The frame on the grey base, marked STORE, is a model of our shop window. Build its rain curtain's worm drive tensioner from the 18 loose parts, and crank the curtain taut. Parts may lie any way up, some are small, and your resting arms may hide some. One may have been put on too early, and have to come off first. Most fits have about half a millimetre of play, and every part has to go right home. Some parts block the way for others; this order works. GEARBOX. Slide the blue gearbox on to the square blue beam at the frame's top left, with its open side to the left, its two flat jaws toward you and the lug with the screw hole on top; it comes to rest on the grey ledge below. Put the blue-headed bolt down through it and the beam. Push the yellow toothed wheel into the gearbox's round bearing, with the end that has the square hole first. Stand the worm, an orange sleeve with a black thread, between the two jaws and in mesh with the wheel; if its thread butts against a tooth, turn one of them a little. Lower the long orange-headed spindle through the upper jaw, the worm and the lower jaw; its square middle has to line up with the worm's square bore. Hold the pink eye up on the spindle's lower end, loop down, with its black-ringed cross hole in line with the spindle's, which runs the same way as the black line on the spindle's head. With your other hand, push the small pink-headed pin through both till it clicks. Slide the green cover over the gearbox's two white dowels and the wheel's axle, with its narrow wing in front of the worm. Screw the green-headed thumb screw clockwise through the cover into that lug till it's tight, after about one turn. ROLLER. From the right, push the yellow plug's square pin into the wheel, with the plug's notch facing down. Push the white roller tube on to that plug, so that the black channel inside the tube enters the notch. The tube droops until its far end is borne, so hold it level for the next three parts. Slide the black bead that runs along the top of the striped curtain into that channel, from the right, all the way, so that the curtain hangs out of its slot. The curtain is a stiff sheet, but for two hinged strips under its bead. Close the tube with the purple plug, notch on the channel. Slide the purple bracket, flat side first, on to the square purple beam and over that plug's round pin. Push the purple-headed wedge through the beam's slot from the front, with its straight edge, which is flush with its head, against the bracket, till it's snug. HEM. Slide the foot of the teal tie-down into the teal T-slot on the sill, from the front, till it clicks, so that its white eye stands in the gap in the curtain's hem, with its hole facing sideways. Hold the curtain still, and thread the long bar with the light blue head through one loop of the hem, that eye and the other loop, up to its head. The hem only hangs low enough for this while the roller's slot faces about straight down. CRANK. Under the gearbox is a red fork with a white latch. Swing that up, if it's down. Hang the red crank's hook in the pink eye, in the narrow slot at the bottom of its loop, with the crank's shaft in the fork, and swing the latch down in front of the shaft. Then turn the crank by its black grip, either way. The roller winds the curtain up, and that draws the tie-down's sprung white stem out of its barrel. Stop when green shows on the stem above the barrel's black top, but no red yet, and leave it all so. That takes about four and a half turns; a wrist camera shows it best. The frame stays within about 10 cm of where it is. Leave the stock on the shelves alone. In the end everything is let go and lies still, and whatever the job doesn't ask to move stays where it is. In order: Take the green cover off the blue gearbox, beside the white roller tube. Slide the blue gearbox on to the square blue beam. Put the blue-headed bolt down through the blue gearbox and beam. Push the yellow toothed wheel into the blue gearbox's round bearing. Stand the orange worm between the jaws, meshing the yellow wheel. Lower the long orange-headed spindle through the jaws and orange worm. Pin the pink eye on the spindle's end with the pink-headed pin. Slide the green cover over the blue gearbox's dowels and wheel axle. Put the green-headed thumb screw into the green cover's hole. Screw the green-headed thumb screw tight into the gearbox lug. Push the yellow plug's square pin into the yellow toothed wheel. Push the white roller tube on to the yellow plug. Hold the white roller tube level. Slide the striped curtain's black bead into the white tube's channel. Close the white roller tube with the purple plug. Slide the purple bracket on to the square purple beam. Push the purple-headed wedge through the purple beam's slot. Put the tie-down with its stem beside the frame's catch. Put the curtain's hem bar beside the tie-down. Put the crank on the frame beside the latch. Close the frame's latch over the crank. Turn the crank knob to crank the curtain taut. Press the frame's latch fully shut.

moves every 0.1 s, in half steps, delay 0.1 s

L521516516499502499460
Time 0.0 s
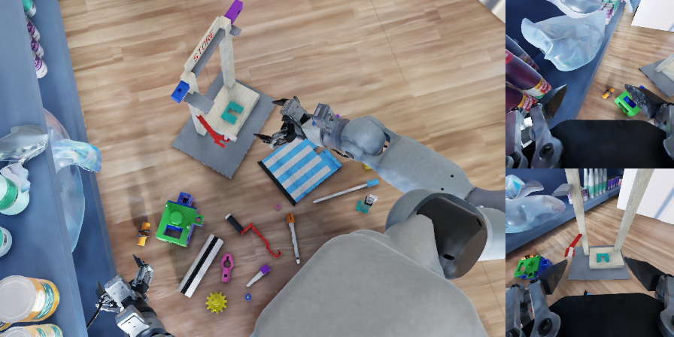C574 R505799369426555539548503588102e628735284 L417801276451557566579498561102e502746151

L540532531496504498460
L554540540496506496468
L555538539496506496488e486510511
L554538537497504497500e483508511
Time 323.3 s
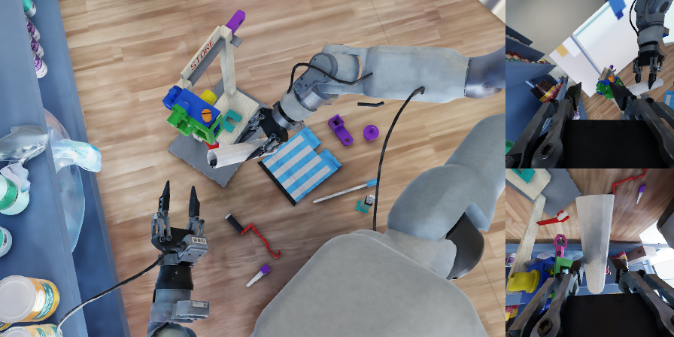C574 R496776341438571465546497411042e622687341 L467727309502505600577564495053e487746149

R523500539511496498490 L509488522497502514500
R531504550516492496490 L508490531494502520500
R540506569520492492490 L510488537494504522500
R523502545513496496490 L508488523497502514500
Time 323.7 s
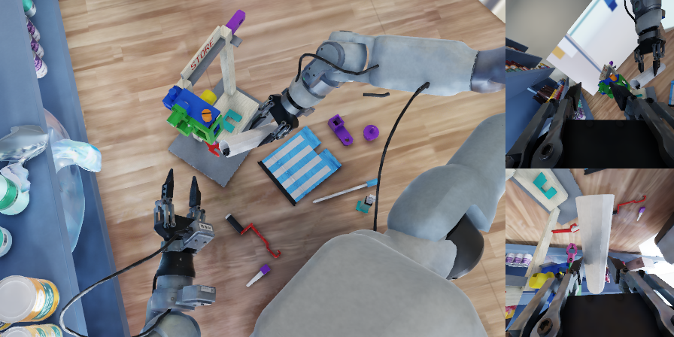C574 R502777351443576470551504414042e623684341 L468726315503510599568573491053e481749155

R517498544511494498490 L508490523497502514500
R522502556517490495490 L509494530492502518500
R526500574523492495490 L510490537491504522500
R514498544513496499490 L509490524497504514500
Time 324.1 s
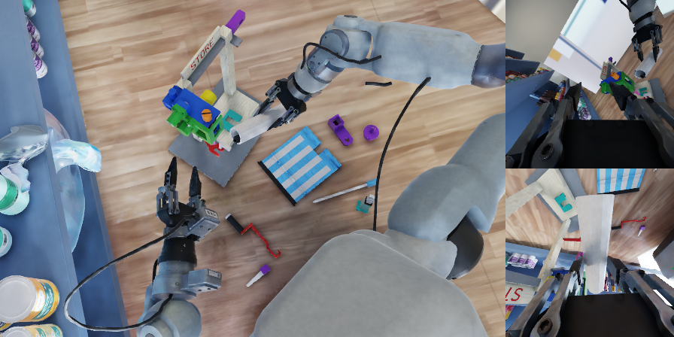C574 R507777361447581476556512418042e622684341 L469725320502516599558580486053e474752163

R510498546511492498490 L508492526497504514500
R509498560517488495490 L506500536491502520500
R505492572521490496490 L509494538491502522500
R494488569523488498490 L508492523495504513500
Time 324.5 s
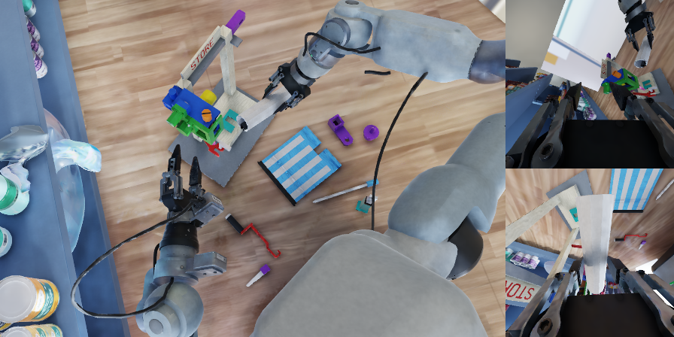C574 R510777372451585482562519424042e621686342 L470725325501522598548586481053e467754172

R482488569523486498490 L505494509
R477486560520488498490
R464482553518488499490
R453480549520486501490
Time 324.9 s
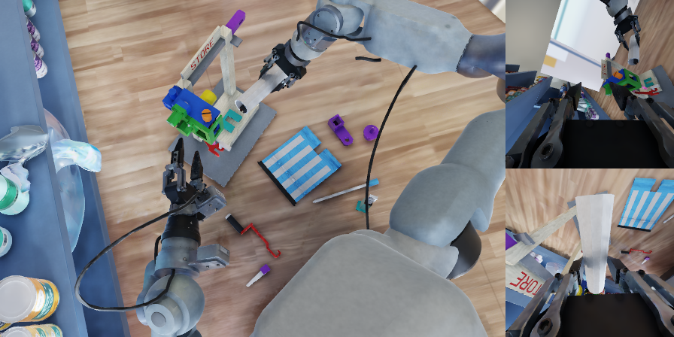C574 R506775383454588490569528433042e616686346 L470724326502522598546586479053e465754175

R446478548520486501490
R466484534514492498490
R471486525510494499490
R471490516508496500490
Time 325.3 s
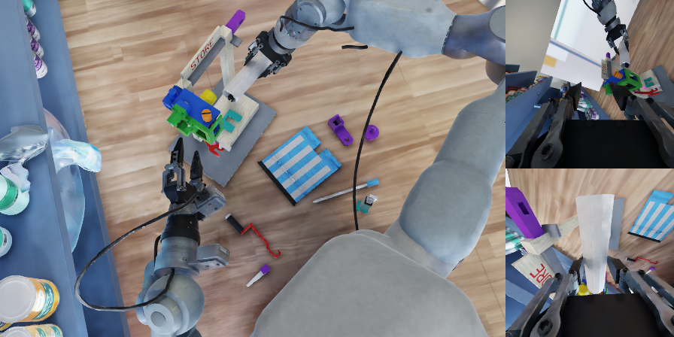C574 R498772390455589495574534441042e609680351 L470724326502522598546586479053e464754175

R467490515508496500490
R474492511506496500490
R478494509506496500490
R484496509
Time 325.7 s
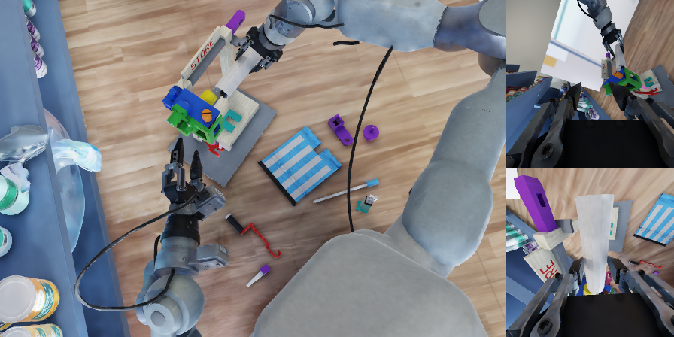C574 R493770392455589498575537445042e605677354 L470724326502522597546586479053e464754175

R486496508503498500490
R486496508503498500490
R484496507503498500490
R484496507504498502490e483478508
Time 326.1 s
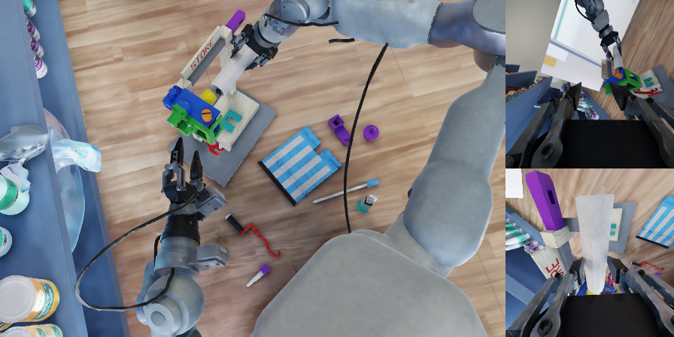C574 R490769393455589499576538447042e602676355 L470724326502522597546586479053e464754175

R490498504e489480505
hold
hold
hold
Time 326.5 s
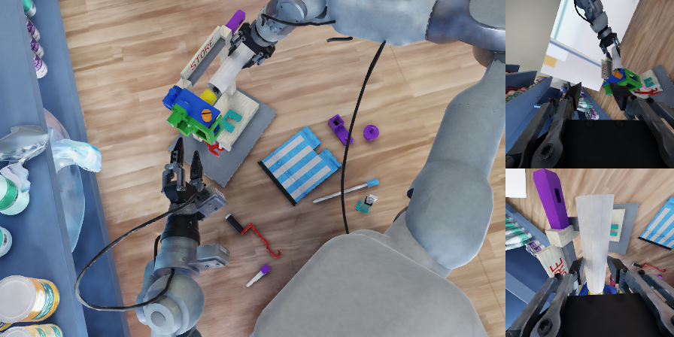C574 R489769394455589500576539447042e601673355 L470724326502522597546586479053e464754175

hold
R493500490
R489500486500498500490
R489500486
R493500490
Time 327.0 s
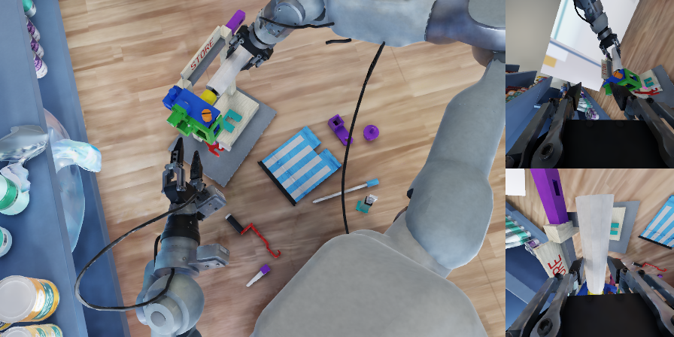C574 R488769392455589500576539448042e600673356 L470724326502522597546586479053e464754175

R496500493e491476503
R495500491e490472504
R497498494
R497500494
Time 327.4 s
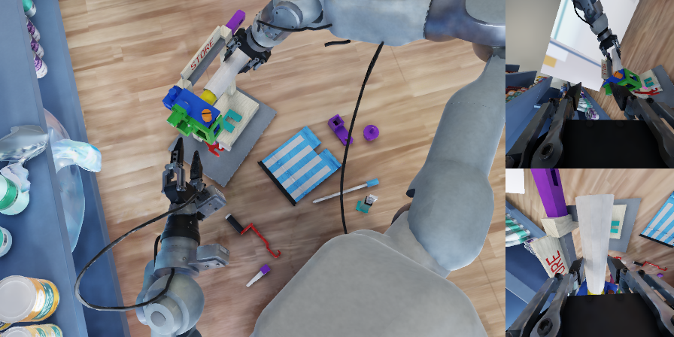C574 R487769391455589500576539448042e599670356 L470724326502522597546586479053e464754175

R496500493
R495500491e489480502
R492500491e487474504
R497500497
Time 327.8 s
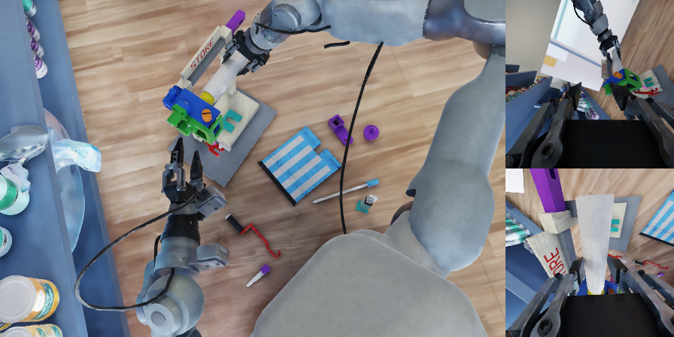C574 R486769389454589500576539448042e598668356 L470724326502522597546586479053e464754175

hold
hold
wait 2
R496500493
R492500488
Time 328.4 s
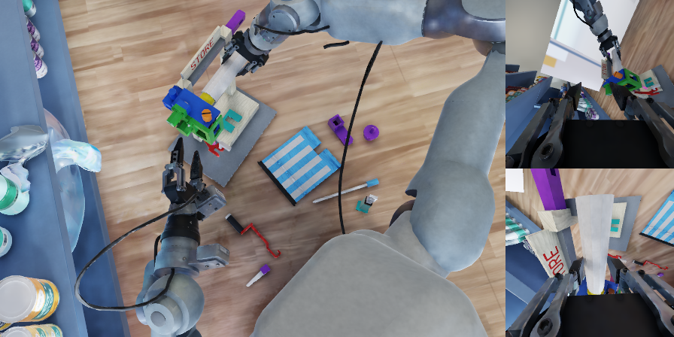C574 R485769389455589500576539448042e597666357 L470724326502522597546586479053e464754175

R489498486
R491498487e489480502
R491498487e486474502
R492500488
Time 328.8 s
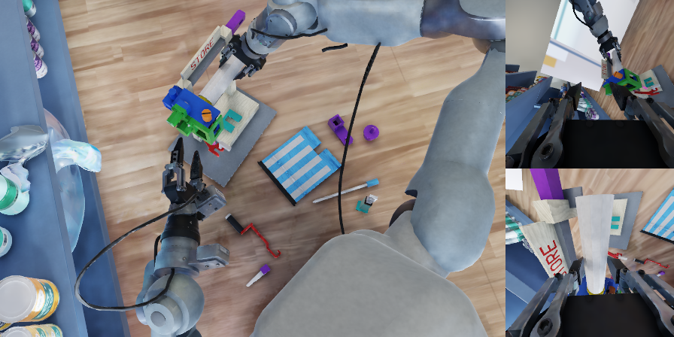C574 R483769386454589500576539448042e596665357 L470724326502522597546586479053e464754175

R495500491
R496500496
Re494490500
Re496490501
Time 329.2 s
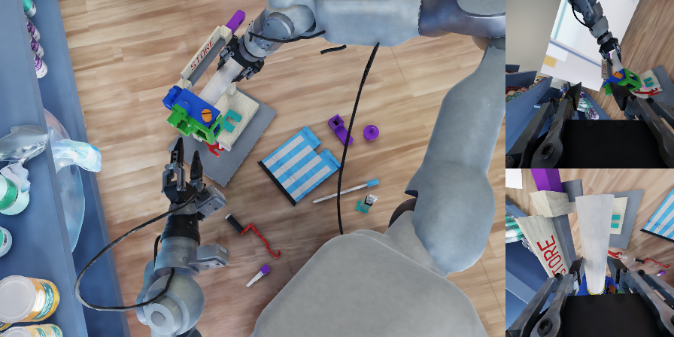C574 R483769385455589500576539448042e594663357 L470724326502522597546586479053e464754175

hold
hold
hold
R500498500500500500524
R500500500500500500524
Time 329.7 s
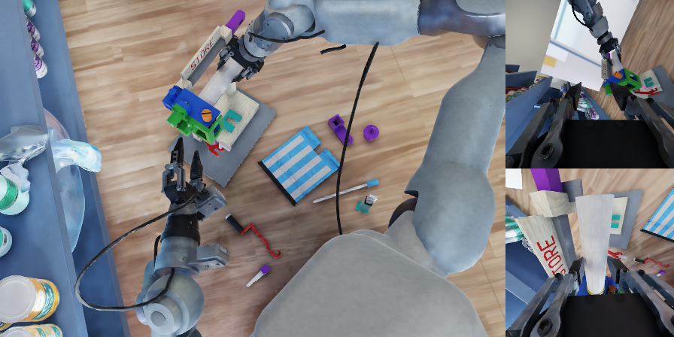C574 R483769385455589500576539448043e594662357 L470724326502522597546586479053e464754175

R500500500500500500522
R501502499500500500508
hold
hold
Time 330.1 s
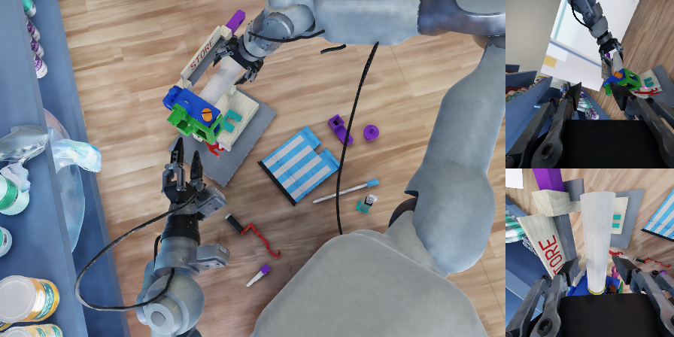C574 R482769385454589500576539448065e594662357 L470724326502522597546586479053e464754177

hold
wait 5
R511478500500500500533 L507474534495502494505
R524456499500500500533 L516446567490504490505
R524450502501500501524 L517432577493506490500
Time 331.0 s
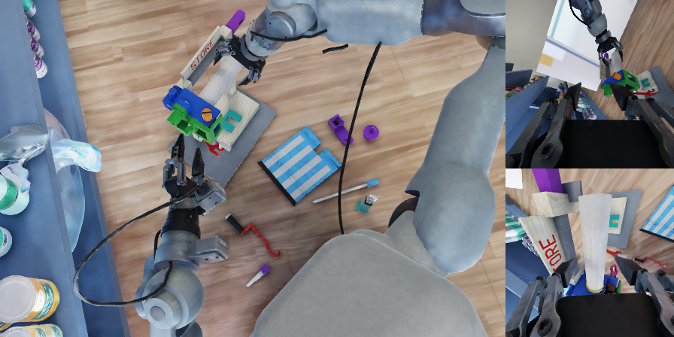C574 R485765385455589500576539448091e597662356 L472720332504527596550583475057e462755187

R520456501501500501507 L516448570493508490500
R518462499e520480486 L515462566492506488500e482488615
R521468494491504503500e523484487 L516470567491506487500e490482609
R529474490483508505500 L518476568492508486500
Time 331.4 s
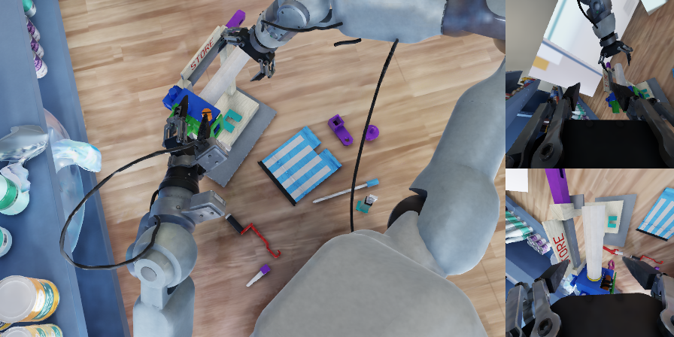C574 R489757384453588498575539447098e604661352 L476712345512532594555577467058e457754213

R534482490479512506500 L515480568492506486500
R533484491479514506500 L515486568489506486500
R530486491479512506500 L518490571489508483500e485464577
R530486491480512508500 L518496571488508481500e482462569
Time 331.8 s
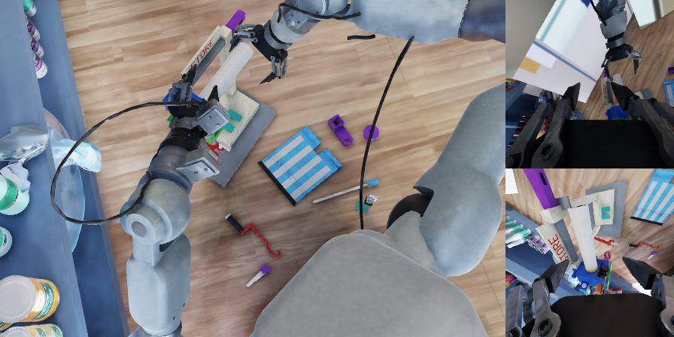C574 R496754381449585488569532435098e611663349 L481708359522536591561568459058e456748230

R530490494480514508500 L515506571486508483500
R530492491480516508500 L518510571486508483500
R529494492481516506500 L515512566486508483500
R530496491480516508500 L512520565485508481500e455446540
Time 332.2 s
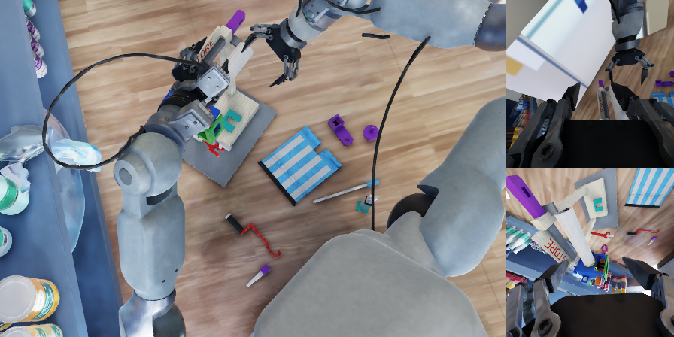C574 R502753379443580483560526424098e618668344 L485709372533540586566555449058e453741242

R530498488480518508500 L513530567482508481500
R529502492483516505500 L505536558482506487500
R526502489481516506500 L508542553481506488500
R527504488480518508500 L511548553481506488500
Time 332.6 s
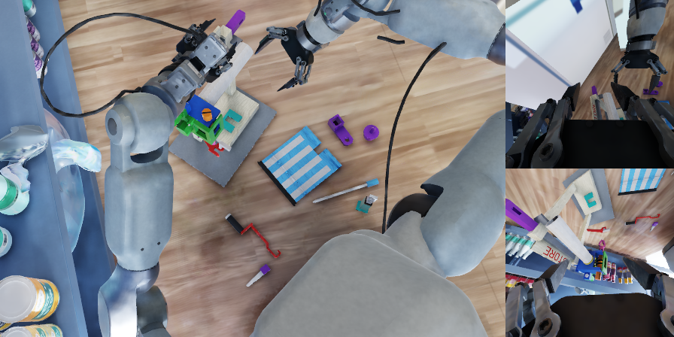C574 R507752377437574479549518415098e625674339 L490715383544545578568540439058e446730250

R527508491484518507500 L506548547480504491500
R526510489486518505500 L502558537478502494500e464434526
R524510488484518507500 L500566533476502495500
R524510491484518507500 L493574531476500498500
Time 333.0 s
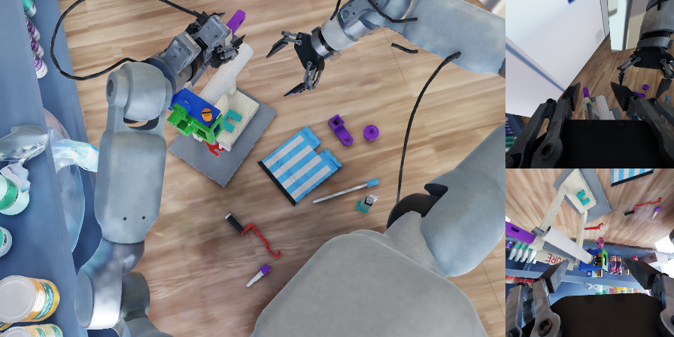C574 R513754375430569480537510407098e631680332 L493725391550552569568525431058e440717256

R523514489484520507500 L491576522477496502500
R523516489484520507500 L490580512477492508500
R524518488484520504500 L491580505477492508500
R524520491484520504500 L487580495480490511500
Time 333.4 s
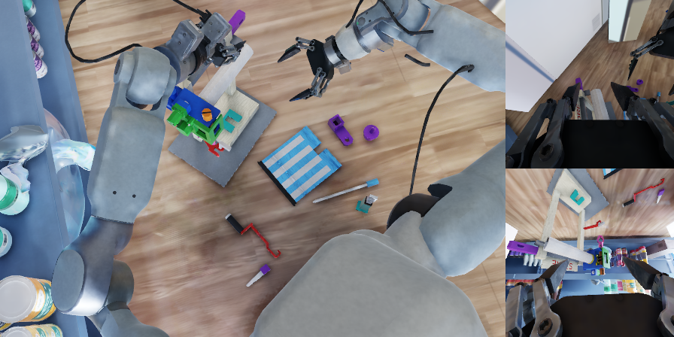C574 R517757374425564483523500403098e636686325 L494739394548562562571513431058e436705260

R523520489486522505500 L478580491483486514500
R524522491487522504500 L489576486484486509500
R522522488487520504500e519502465 L489572480486484511500e490468504
R520522489486522505500e517498468 L485574475488482514500e494492497
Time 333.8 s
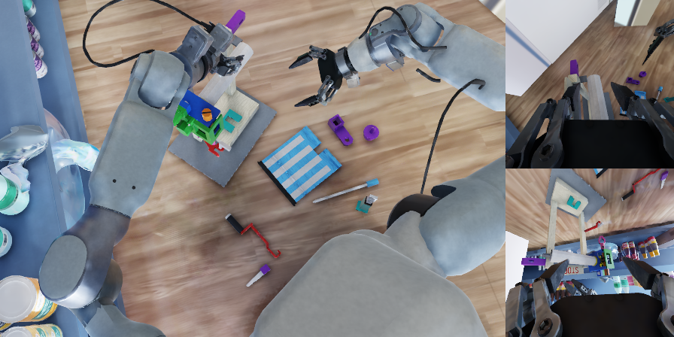C574 R522761372420559489508492401098e641690316 L490754392537572559578511438058e434698261

R523524489487522504500 L488572473490484512500
R529532490484526504500 L495544480494492505500
R527536488483530505500 L502516490
R532542487481534504500 Le493464504
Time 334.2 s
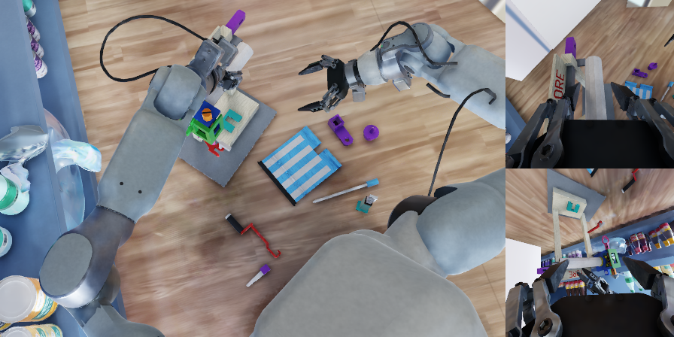C574 R527766372417556499489482402098e644692308 L489762389528576558581513443058e433696261

R530542485481534504500 Le493454507
R526544487484534504500e516500455 L489502500
R526546487483534502500e513496461 L496502498
R526550484482532501500
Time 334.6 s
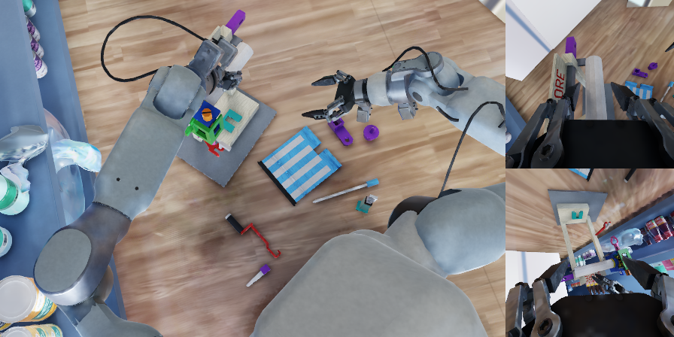C574 R532775370417554514466470411098e647695297 L489763388528576558581513443058e433692262

R526550487484534501500 Le497458508
R522548488484534501500 L496500501e497452508
R519548488484534501500 L490502501
R517548492486534500500e501514469
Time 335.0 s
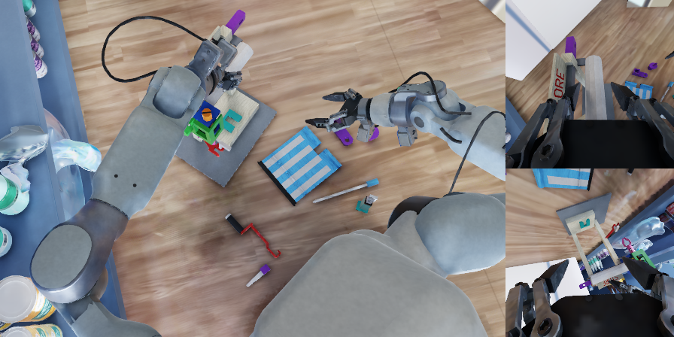C574 R538785369422556528445461426098e648698288 L488763388528576558581514443058e432688263

R516548491486534500500e499514473
R514550492486534500500
R514550492484536498500
R511548495486534497500
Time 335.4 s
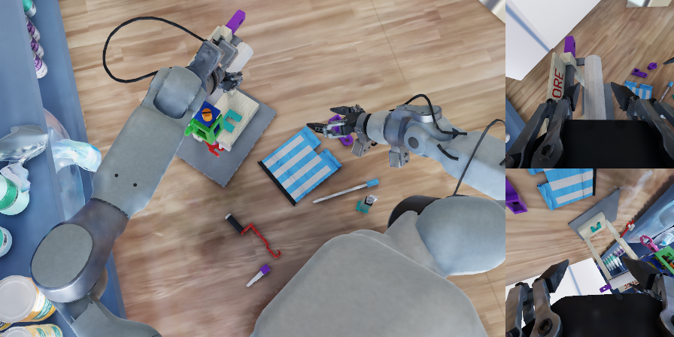C574 R542795368433561542428456447098e647703282 L489763388529576558581513443058e432688263

R507548493487534498500e489534480
R507550496486534497500e486536485
R506550495485534495500
R503546500486534497500
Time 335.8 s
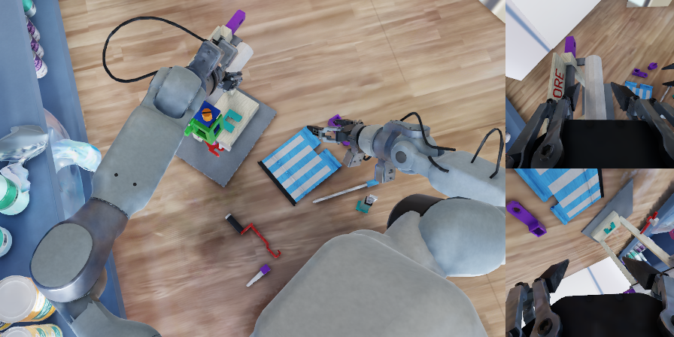C574 R546806368447568551415455472098e644712277 L489763388528576558581513443058e432687263

R501546501486534497500
R503546503485534495500
R501546504485534495500e466554499
R500546506486532494500e462556506
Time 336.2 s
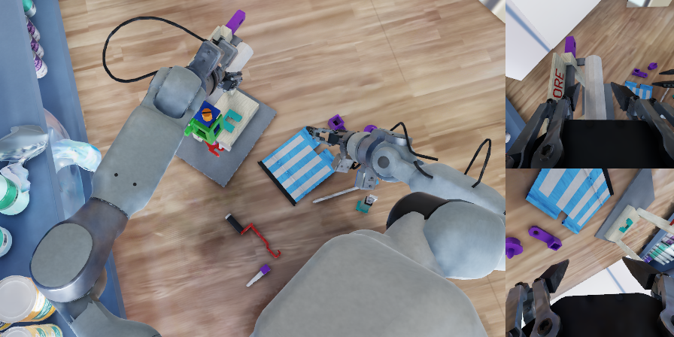C574 R547816368463575554410457499098e637723274 L489763388528576558581513443058e432687263

R500546506485532492500
R496546507485532492500
R493542510485532492500
R493542510483532491500
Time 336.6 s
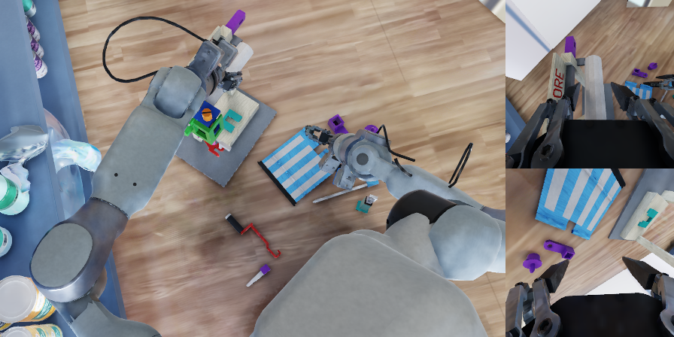C574 R548825369481583552410464524098e628735275 L489763388528576558581513443058e432687263

R493540512483532491500
R491540514483532491500
R491540514483532491500
R488536514482532492500
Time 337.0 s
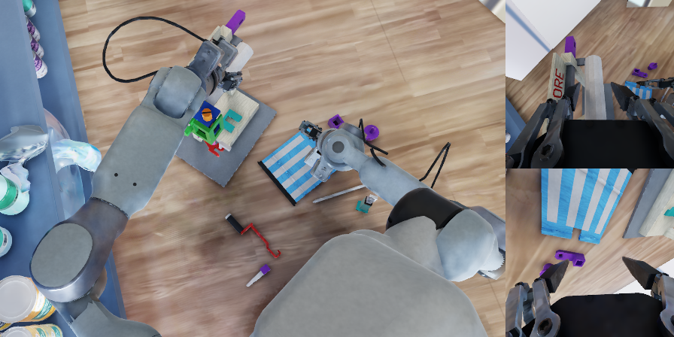C574 R547833370499590544416475548098e614747279 L489763388528576558581513443058e432687263

R488534514480532491500
R491520514489518494500
R490518512490516495500
R497520506488518493500e440524521
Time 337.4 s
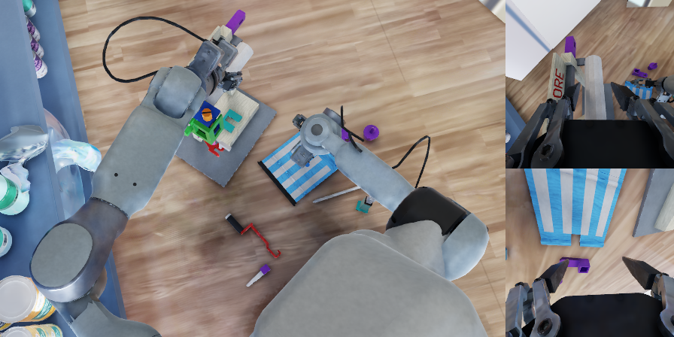C574 R546838372510594533424485564098e601754285 L489763388528576558581513443058e432687263

R490518510488518493500e437522523
R495512510493512496500
R498510510494510497500
R498512504492512494500
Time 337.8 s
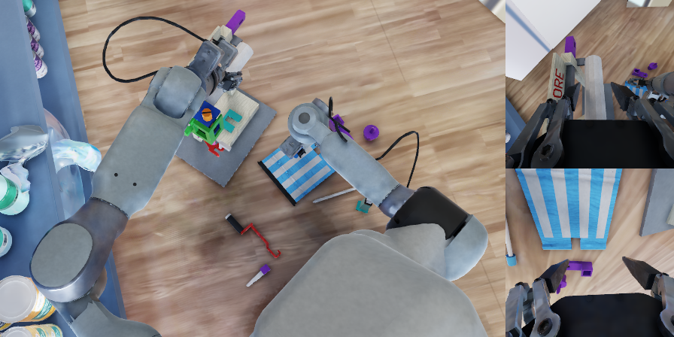C574 R545841373516595526430492571098e591757289 L489763388528576558581513443058e432687263

R494512508492514494500
R493512510492514494500
R497512506493512496500
R498506504496506498500
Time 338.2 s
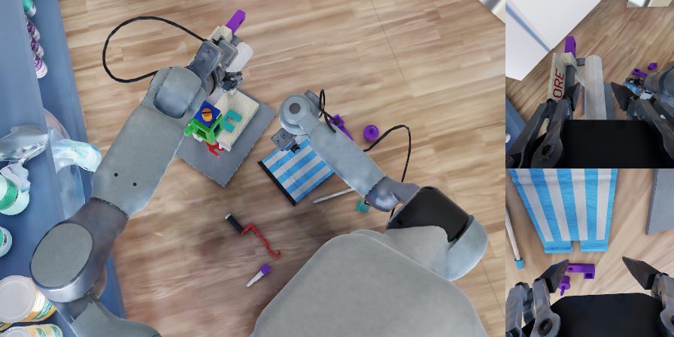C574 R543842374522596519437499578098e586758293 L489763388528576558581513443058e432687263

R501504501
hold
hold
hold
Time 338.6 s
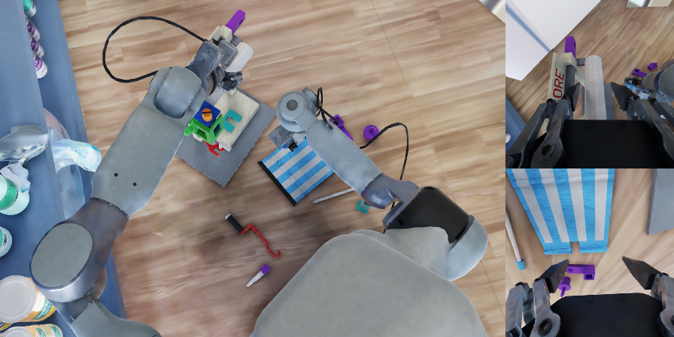C574 R543843374522596518438500578098e584758294 L489763388528576558581513443058e432688263

hold
L497512500
L494524500499498499500
L494530497
L499518496e501506499
L499512499
